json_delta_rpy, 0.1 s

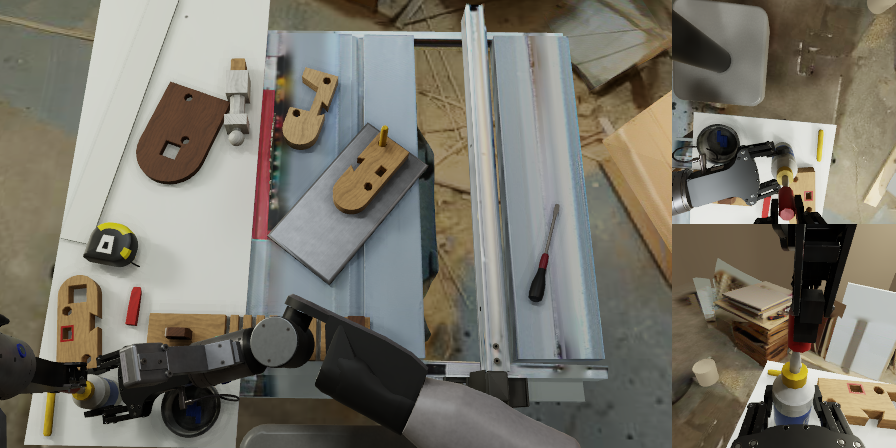R 235 340 55, -22 94 -26, 97 23 0, 42. L 237 342 151, 1 1 -100, -12 99 1, 18. Camera 172 32 909, 33 0 -95, 1 -100 0

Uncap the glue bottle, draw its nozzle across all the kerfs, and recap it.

{"right": {"grip": 0.00}, "left": {"position": {"x": -0.3, "y": 0.1, "z": -4.2}, "grip": 0.00}}
